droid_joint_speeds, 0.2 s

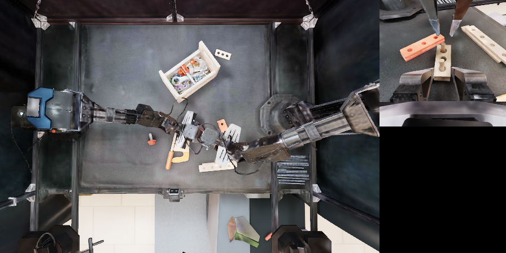R joints 28 -8 43 -21 44 66, -96 -171 66, 13 30 -94, -92 40 0, 16. L joints -2 35 15 38 -24 -28, -75 -124 16, -28 -82 -50, -95 32 0, 27. Camera -65 -60 817, 4 0 -100, 0 -100 0

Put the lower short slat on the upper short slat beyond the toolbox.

[-0.01, 0.01, 0.01, 0.01, -0.02, -0.04, 0.78, 0.01, -0.01, 0.01, -0.03, -0.04, 0.03, 0.77]
